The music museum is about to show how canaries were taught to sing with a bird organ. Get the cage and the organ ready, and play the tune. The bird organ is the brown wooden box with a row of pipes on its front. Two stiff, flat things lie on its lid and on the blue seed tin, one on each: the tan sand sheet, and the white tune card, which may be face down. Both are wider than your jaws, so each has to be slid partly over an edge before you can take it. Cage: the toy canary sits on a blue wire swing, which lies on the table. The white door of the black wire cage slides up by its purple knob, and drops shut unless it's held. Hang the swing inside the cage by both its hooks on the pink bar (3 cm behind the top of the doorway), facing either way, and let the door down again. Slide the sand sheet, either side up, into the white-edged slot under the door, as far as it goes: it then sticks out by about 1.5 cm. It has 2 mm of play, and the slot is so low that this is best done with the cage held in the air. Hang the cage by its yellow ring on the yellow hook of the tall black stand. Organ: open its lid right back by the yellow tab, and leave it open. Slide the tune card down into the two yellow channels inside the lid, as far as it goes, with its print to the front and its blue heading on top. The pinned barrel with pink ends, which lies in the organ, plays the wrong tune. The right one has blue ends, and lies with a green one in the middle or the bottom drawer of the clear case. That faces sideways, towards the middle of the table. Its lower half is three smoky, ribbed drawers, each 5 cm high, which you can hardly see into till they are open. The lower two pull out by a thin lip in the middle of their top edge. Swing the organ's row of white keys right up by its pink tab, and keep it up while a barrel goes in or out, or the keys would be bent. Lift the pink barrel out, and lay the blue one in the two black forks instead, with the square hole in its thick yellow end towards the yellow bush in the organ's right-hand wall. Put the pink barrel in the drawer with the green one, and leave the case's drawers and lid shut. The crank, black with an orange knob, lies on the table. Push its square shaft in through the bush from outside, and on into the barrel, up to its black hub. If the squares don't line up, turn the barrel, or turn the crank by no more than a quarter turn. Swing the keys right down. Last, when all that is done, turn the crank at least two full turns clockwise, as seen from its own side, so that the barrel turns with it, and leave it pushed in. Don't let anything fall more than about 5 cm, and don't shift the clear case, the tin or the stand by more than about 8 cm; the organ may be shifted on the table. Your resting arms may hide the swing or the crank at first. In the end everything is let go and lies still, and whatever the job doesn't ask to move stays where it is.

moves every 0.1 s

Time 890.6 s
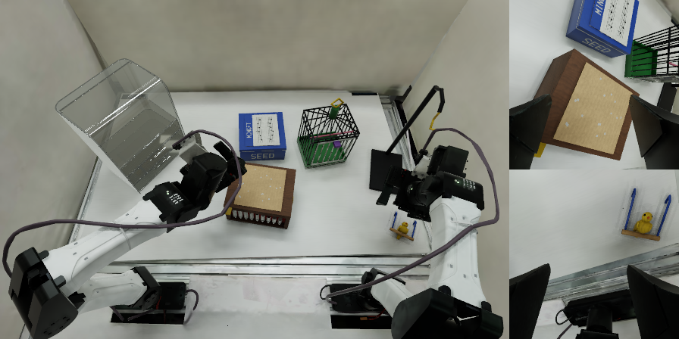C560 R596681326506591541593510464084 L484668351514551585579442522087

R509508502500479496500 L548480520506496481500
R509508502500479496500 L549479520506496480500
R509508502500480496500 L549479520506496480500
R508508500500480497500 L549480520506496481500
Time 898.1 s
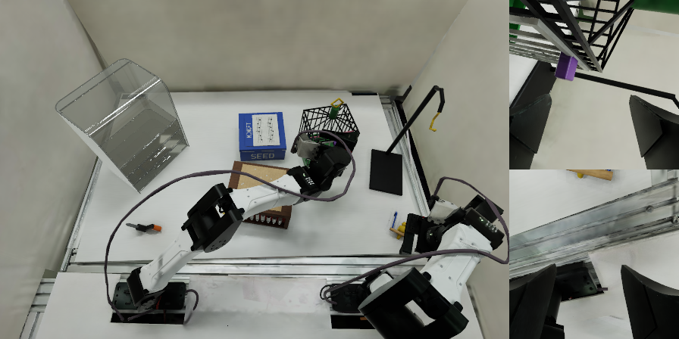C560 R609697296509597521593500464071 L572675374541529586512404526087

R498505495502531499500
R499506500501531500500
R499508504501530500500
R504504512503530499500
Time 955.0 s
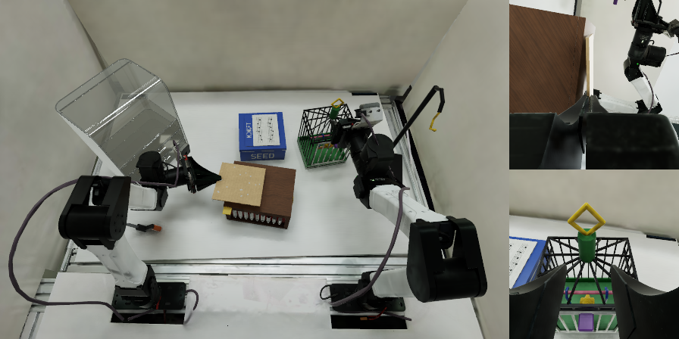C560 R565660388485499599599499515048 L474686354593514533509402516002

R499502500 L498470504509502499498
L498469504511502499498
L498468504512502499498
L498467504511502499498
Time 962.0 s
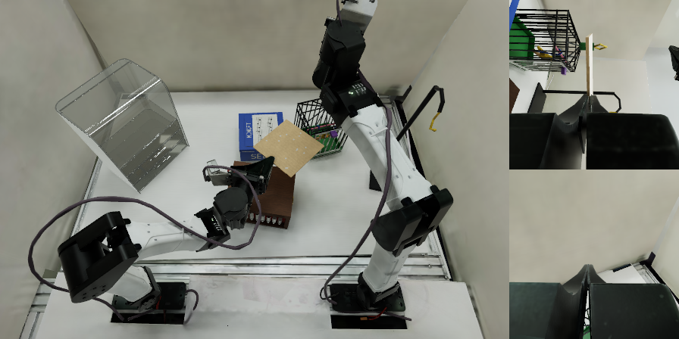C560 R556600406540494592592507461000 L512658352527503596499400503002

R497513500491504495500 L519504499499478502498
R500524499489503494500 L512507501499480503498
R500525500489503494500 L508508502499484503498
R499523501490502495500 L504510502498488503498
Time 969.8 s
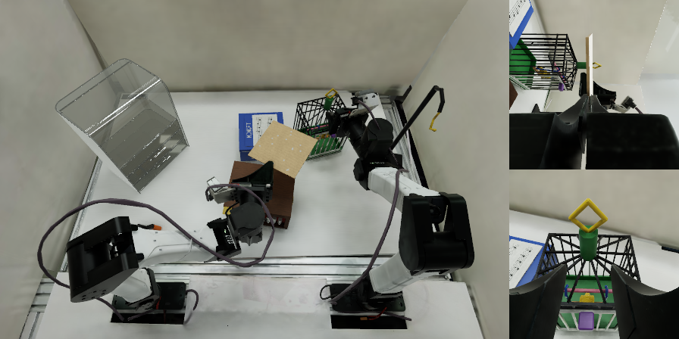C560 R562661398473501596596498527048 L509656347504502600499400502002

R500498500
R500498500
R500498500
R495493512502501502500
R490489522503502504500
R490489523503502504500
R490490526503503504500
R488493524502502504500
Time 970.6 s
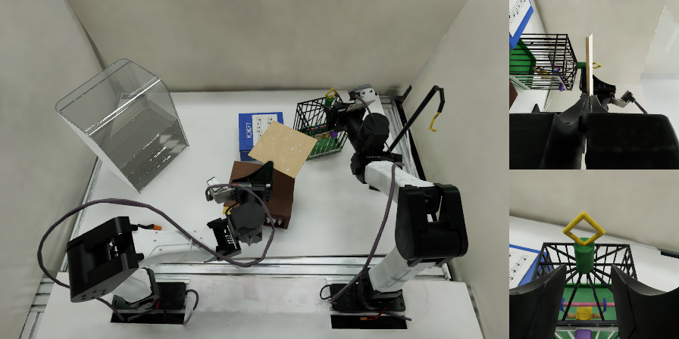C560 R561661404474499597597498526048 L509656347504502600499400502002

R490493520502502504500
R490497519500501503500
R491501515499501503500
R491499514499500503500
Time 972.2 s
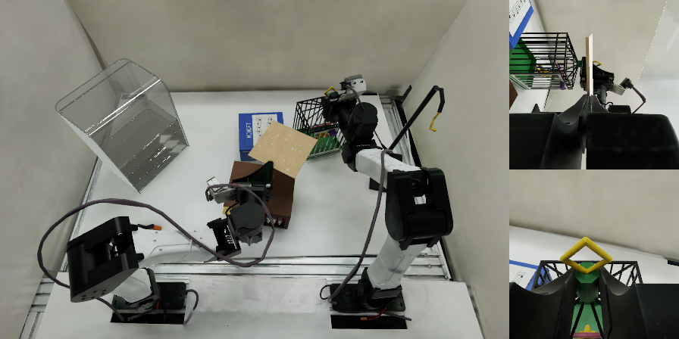C560 R558662413475498597597500525022 L509656347504502600499400502002

R500501500499500501480
R499501500499500500480
R499501500
hold
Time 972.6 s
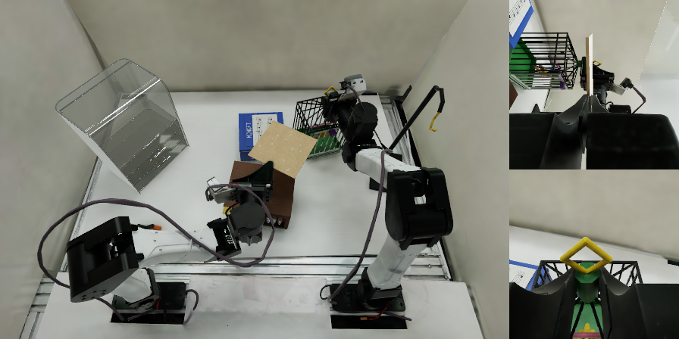C560 R558662413475499597597500525022 L509656347504502600499400502002

R500503498500499500490
R500506496500498499490
R500507496
R500507496
R500507496
R500507496
R501507496
R501507496
R500507497
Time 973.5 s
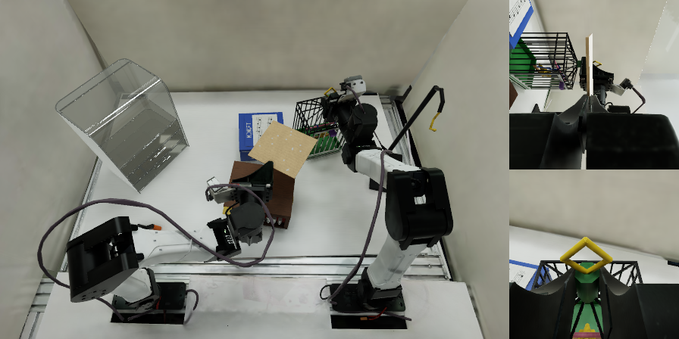C560 R558662413475498597597500525022 L509656347504502600499400502002

R500506497
R499506498
R499506499
R499505499
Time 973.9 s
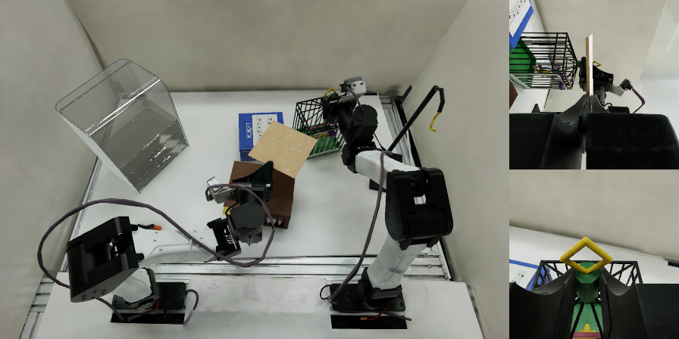C560 R557662412474497597597500526022 L509656347504502600499400502002

R499505499
R499505499
R499505499
R500505499
R500505499
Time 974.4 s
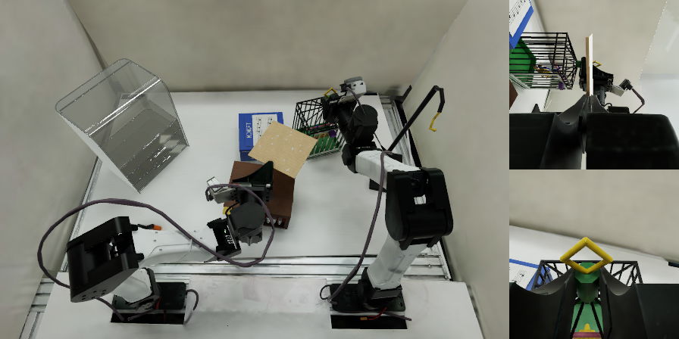C560 R557662412474497596597500526022 L509656347504502600499400502002

R500505499
R500505499
R501505500
R501490499499501500490 L500499501
R502474498500502501490 L499497500
R501463497 L499496500501500499498
R505456498501505502490 L499496500
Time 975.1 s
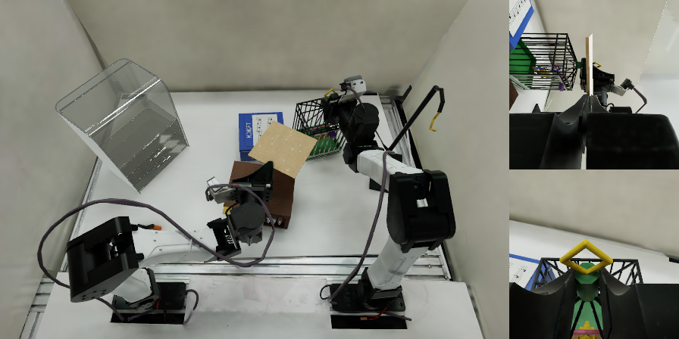C560 R557662411473502596596500527022 L509656347504502600500400502002

R508450500502507502490 L498496501
R514437497505514503490 L499496500
R519424493508520503490 L499496500
R517424495511519503490 L499496500
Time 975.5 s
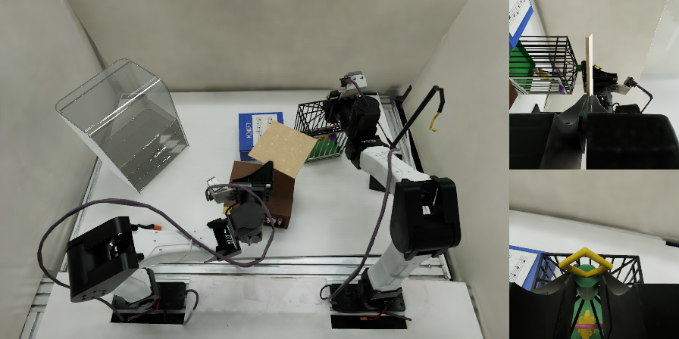C560 R559662408480514597598501520022 L509656347504502600499400502002

R515425499515515503490 L499497501
R512426504519511504490 L499497501
R510426506521508504490 L499498501
R508426506521507504490
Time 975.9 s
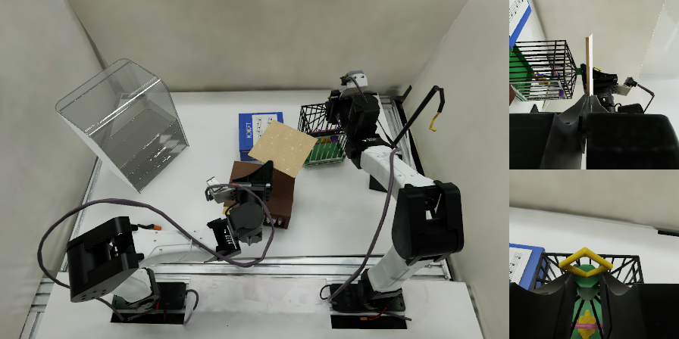C560 R560662407485518597599501515022 L509655347504501600499400501002

R508425506522507504490
R507427506522506504490
R505427505522505503490
R506423499520509501490
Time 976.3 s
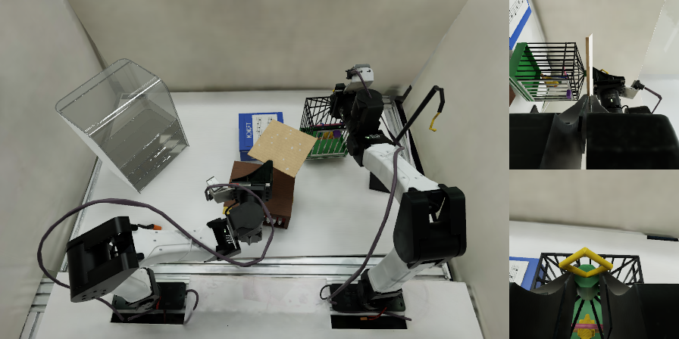C560 R563653408492513599600501508022 L508655347504501600499400501002

R509425493517514499490
R508441492513513498490
R511447489510515498490 L499499499
R514451489507517498490 L499499500
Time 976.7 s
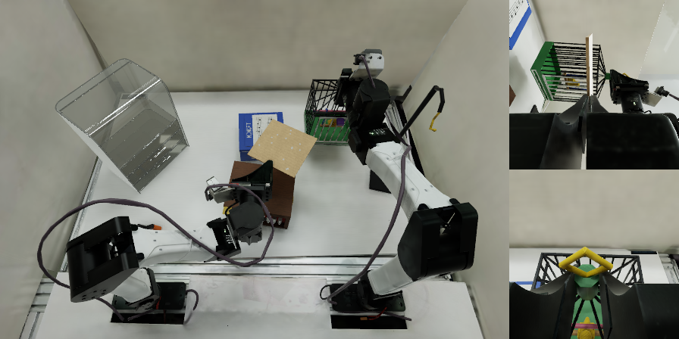C560 R564636404504504600600500496022 L508655347504501600499400501002

R514462492505516498490 L498499500500499500498
R513461492506515498490 L514499498
R513460491506515498490 L529501496
R513459490506516498490 L543502494500498499498
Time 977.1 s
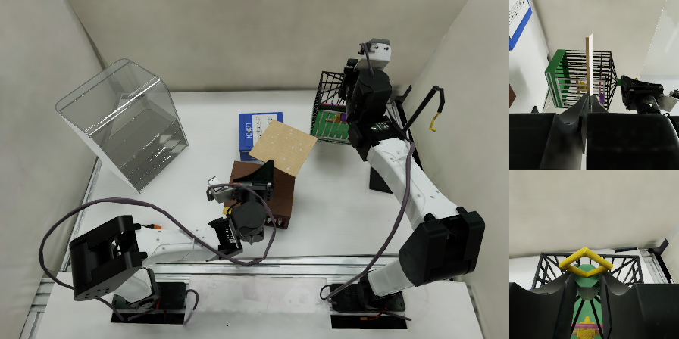C560 R568628401519504598598499481022 L511656347503501600499400501002

R510466493506512498490 L538501495
R509469495505512498490 L538503493499498500498
R509474497504512498490 L534504495499498501498
R508476499502513498490 L539506496
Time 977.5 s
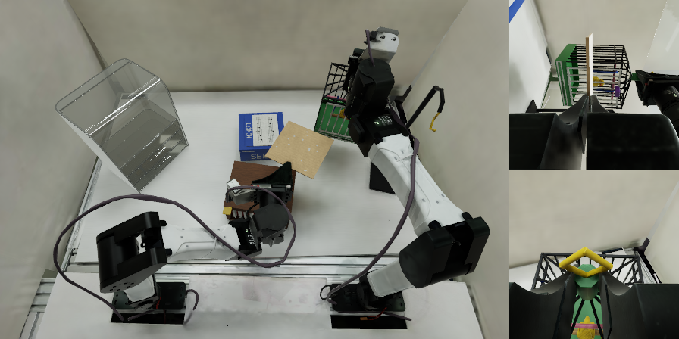C560 R570619397531503595595499469022 L522657346503501600500400501002

R505481502502510498490 L534509494499499502498
R502486505502508498490 L529509494
R500493509502506498490 L524505495499500501498
R498497511501504498490 L524501495
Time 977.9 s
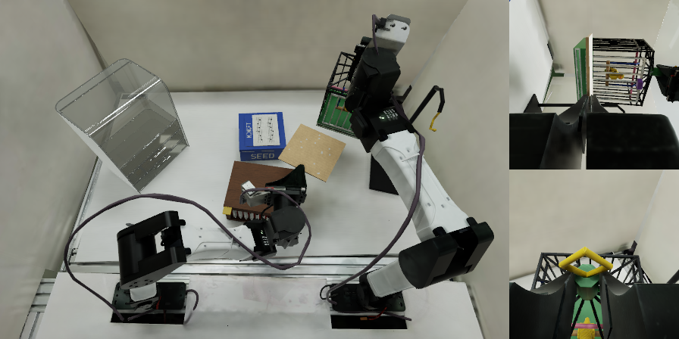C560 R572611394539500592592500461022 L530659345504502600501400501002

R495498513501503498490 L523503494500501499498
R494499514501502498490 L521504494
R494499514 L519505494
R494501515 L518502495
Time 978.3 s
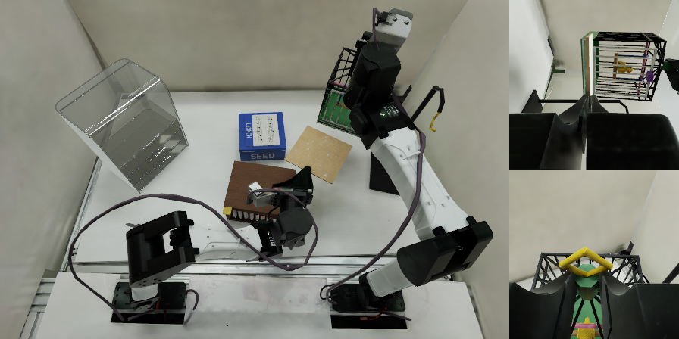C560 R572608394542499591591501458022 L534660345505502600502400502002

R494501515501500498490 L517499495
R493501515502500498490 L517500495500500498498
R493503516 L515501495
R492505516 L512503495
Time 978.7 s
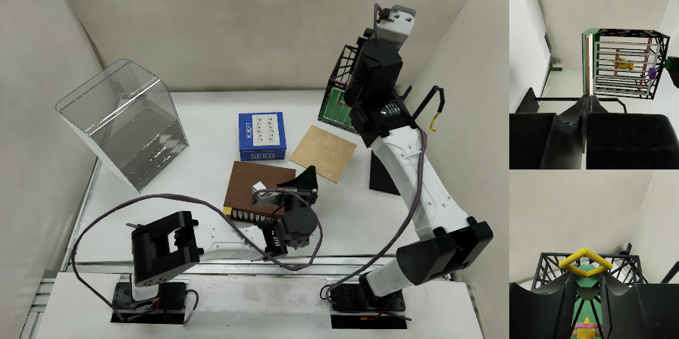C560 R572606393543499590590501457022 L536659345506501600500400501002

R492506517 L510503495
R493506517 L509502495
R492506517 L508502495
R492506517 L508502495
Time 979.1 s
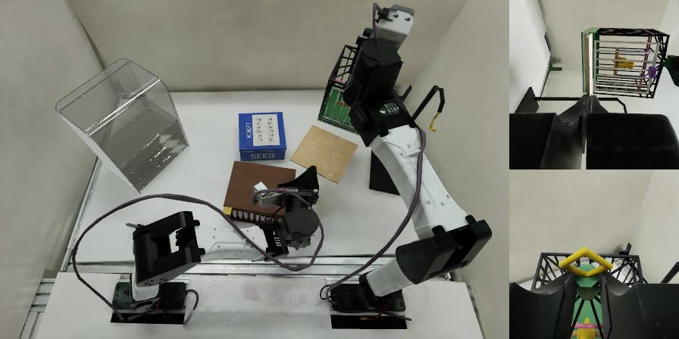C560 R572607394543499590590500457022 L537659344506501600500400501002

R493505515 L507502496
R495501510 L504502498
R497494504504499500490
R499489500505499501490
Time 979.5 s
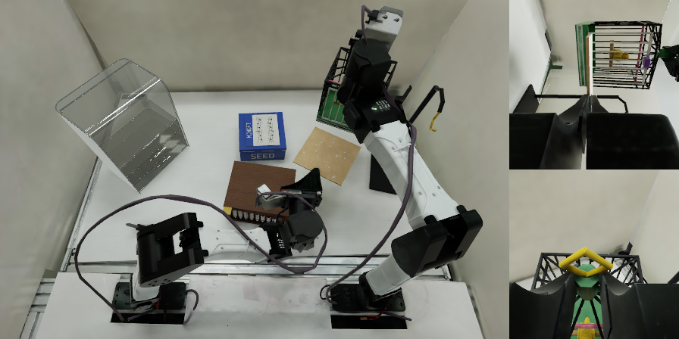C560 R571609398543499590590498457022 L539660343506501600500400501002

R499492499503500501490
R500496498
R500499498
hold
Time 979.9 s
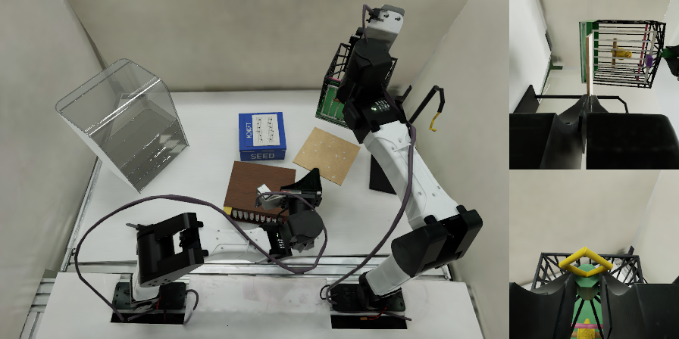C560 R571608398543497590590500457022 L539660343505502600500400502002

R501499498
R501499498
hold
hold
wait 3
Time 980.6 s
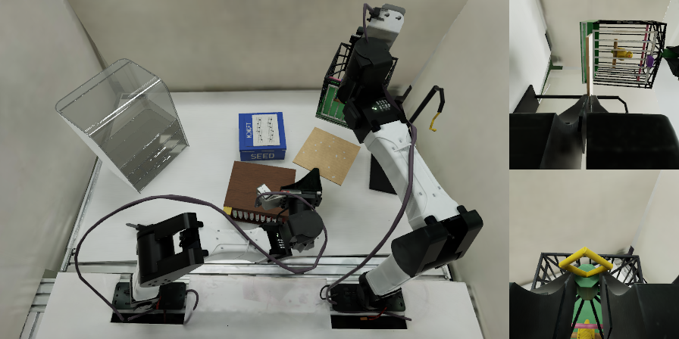C560 R571608398543497590590500457022 L539660343505502600500400502002

hold
hold
hold
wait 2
R501495501499499502490 L501499505
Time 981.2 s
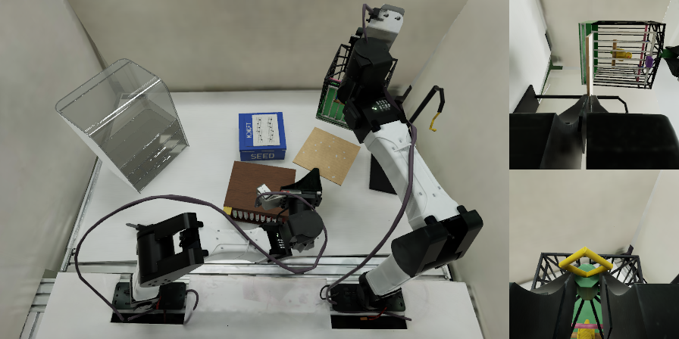C560 R571608398543498590590499457022 L539660343505502600500400502002

R502493501498499503490 L501498509501500499498
R503493502497499503490 L502498509
R503498505496499503490 L502500510
R501508508492499502490 L502500512
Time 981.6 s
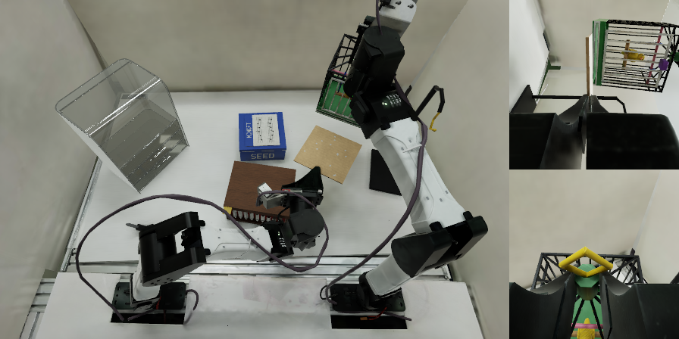C560 R571600395542497591591503458022 L540659345505501600499400501002

R500515511490499502490 L502498511501500500498
R500517513489499502490 L502498509
R501518512488499502490 L501500506
R503518511489499502490 L501500504
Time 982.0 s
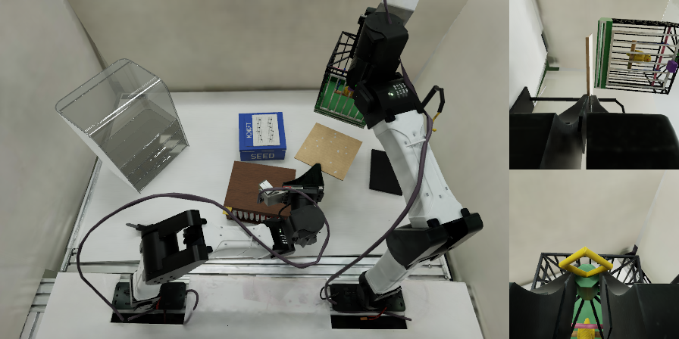C560 R569597396540502592592503460022 L540659346505501600498400501002

R505519510491500501490 L500500503
R505522509492501500490 L500500503
R505523510493501500490 L500500503
R505520511495502500490 L500500503
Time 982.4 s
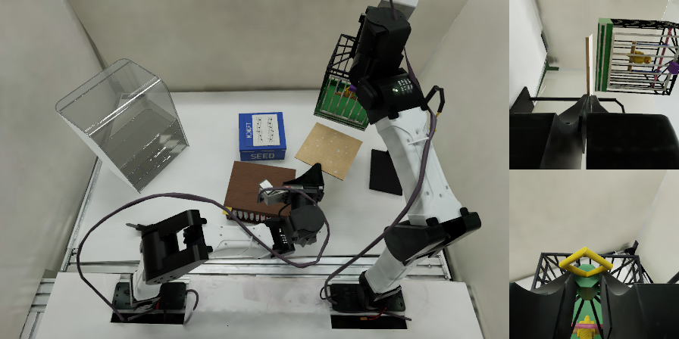C560 R569598396538507592592502461022 L540659346505500600498400501002

R505517511496502500490 L500501503
R505514510497502500490
R503510507
R501504502
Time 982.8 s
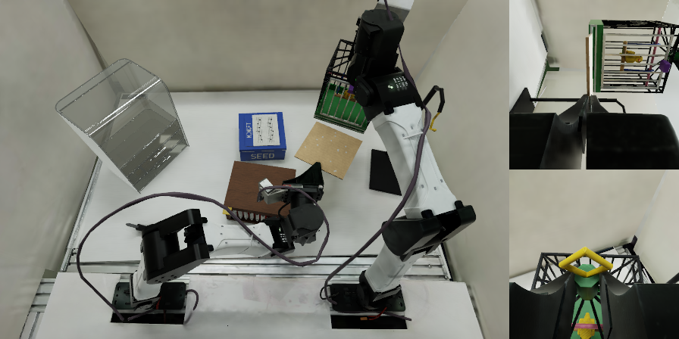C560 R571603399540510591592500460022 L540659347505500600499400500002

R500498499
R500496498
R500496498
R500497498
R500497498
R500497498
R500497498
R500497498
R500497498
R500497498 L500500502
R500497498 L501501505501499500498
R501497498 L501501506
R501497498 L502502508502499501498
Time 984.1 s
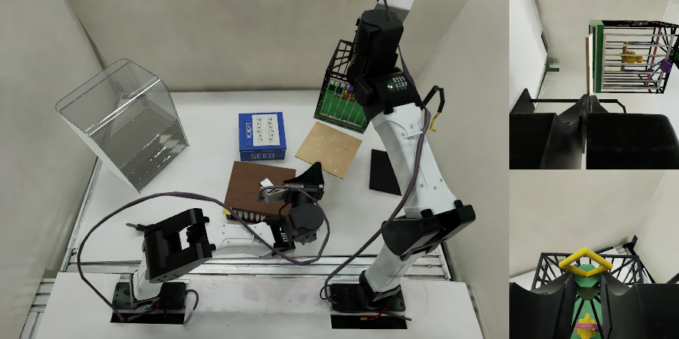C560 R571603399540510591592500460022 L540660348505500600499400500002

R501497498 L502500509
R501497498 L502498507
R501497498 L502496505
R501498499 L501496502
